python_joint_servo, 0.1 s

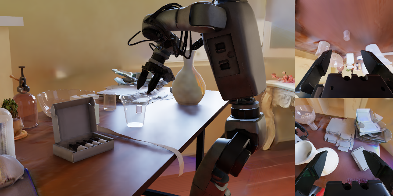R joints -9 -46 -47 -38 7 80 77, 242 -273 215, 72 34 -61, 40 -92 -4, 82. L joints -102 12 -108 0 6 77 -80, 273 49 89, 23 44 -87, -89 45 -1, 69. Camera -380 1044 308, 53 -82 -21, -84 -54 1
right.servo_j([-0.154, -0.810, -0.816, -0.666, 0.119, 1.398, 1.339])
right.gripper.move(0.082)
left.servo_j([-1.773, 0.213, -1.890, -0.006, 0.101, 1.346, -1.401])
left.gripper.move(0.069)

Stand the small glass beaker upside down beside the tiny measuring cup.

right.servo_j([-0.195, -0.838, -0.788, -0.610, 0.117, 1.380, 1.329])
left.servo_j([-1.681, 0.444, -1.685, -0.025, 0.074, 1.210, -1.318])
left.gripper.move(0.072)
